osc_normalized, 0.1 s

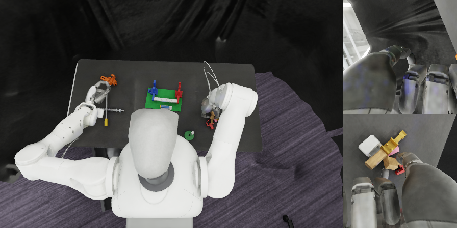R 342 -312 37, -23 -44 -87, -34 -80 50, 32, tips -40 -78 197, -37 -117 196, -17 -77 100, 3 -78 93, 23 -84 83. L 490 277 184, 52 -84 -18, 77 54 -34, 0, tips -37 91 189, -37 96 189, -20 75 101, 1 77 96, 18 80 85. Camera -9 -42 1240, 30 -2 -95, -2 -100 1

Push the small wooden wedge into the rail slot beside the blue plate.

[-0.001, -0.002, -0.006, 0.000, 0.000, 0.000, 0.30, 0.000, 0.000, 0.000, 0.000, 0.000, 0.000, 0.000, 0.000, 0.000, 0.000, 0.000, 0.000, 0.000, 0.000, 0.000, 0.000, 0.000, 0.000, 0.000, 0.000, 0.000, 1.00, 0.000, 0.000, 0.000, 0.000, 0.000, 0.000, 0.000, 0.000, 0.000, 0.000, 0.000, 0.000, 0.000, 0.000, 0.000]
